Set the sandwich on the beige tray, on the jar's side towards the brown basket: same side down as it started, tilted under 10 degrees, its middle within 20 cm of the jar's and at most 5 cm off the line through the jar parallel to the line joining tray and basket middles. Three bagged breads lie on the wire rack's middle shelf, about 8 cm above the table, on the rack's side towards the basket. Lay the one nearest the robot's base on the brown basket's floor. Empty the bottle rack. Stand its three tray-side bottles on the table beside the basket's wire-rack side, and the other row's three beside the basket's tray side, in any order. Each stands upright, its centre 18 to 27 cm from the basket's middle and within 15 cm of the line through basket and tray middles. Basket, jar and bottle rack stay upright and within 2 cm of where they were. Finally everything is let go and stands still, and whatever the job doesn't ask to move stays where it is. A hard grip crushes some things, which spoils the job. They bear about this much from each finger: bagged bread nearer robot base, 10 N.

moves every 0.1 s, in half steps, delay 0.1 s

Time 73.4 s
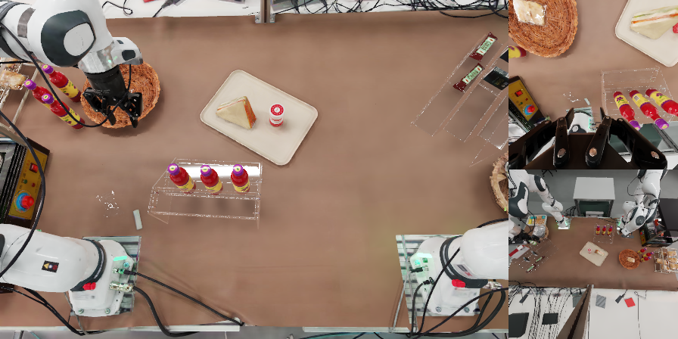C570 R409680345496594466600500490059e378580259

R556488454498492500500
R558486454500492498500
R556490454500492500500
R556492454
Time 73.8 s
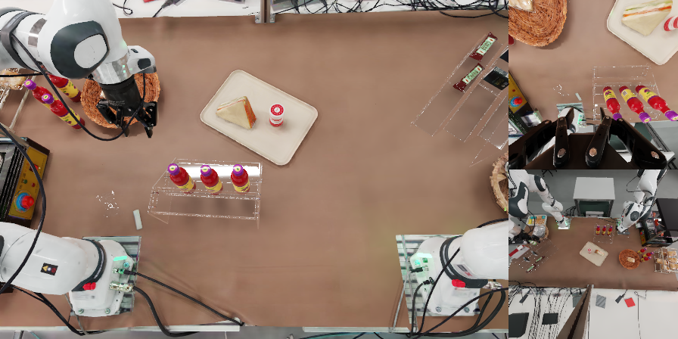C570 R422677335499594466600500497059e377580253

R558496454500496500500
R558500456
R550502458
R533502471
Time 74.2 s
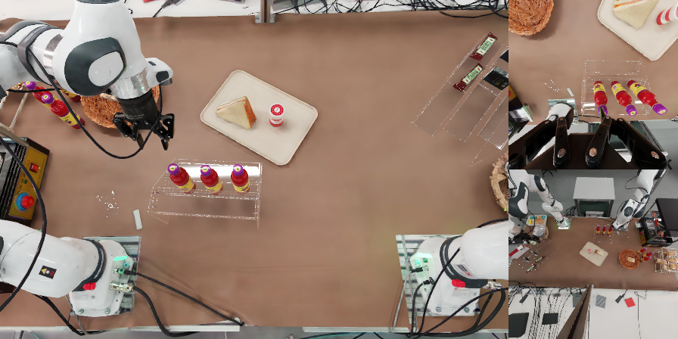C570 R433678326499594466600501498059e377580250

R527506479
R523508481
R525510477
R519506483
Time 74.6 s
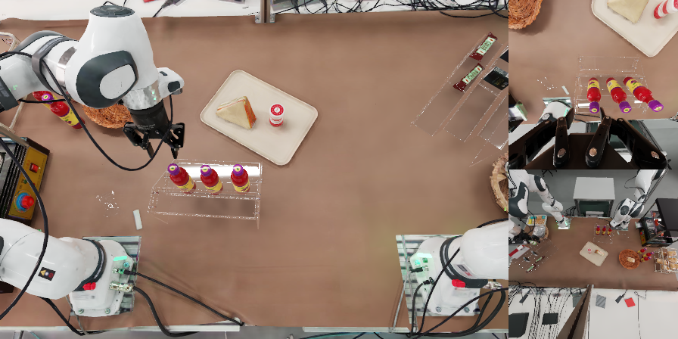C570 R437680322499594466600501498059e377581249

R513502486
R508502490
R506506490
R504508492
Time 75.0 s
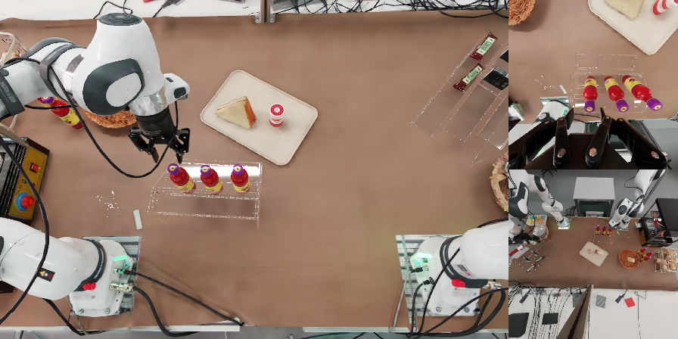C570 R440681320499594466600501498059e377581248

R504510492
R504510492
R502508494
R502502496
